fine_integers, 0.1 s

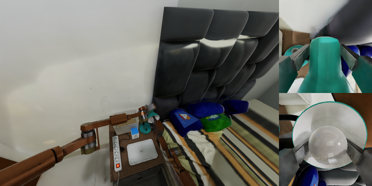R 653 -141 239, 98 20 -1, 2 -5 100, 56. L 751 -120 247, 58 -33 -75, 17 -85 51, 53. Base. Camera 160 2 938, 78 -2 -62, -2 -100 1
65325,-14140,23930,11546,13392,13890,5588,75060,-12004,24698,25363,4429,7587,5275,0,0,0

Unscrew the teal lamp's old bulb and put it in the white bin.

64754,-14287,23912,11315,13474,13712,5316,74825,-12178,24603,25380,4369,7534,4543,-4,10,4
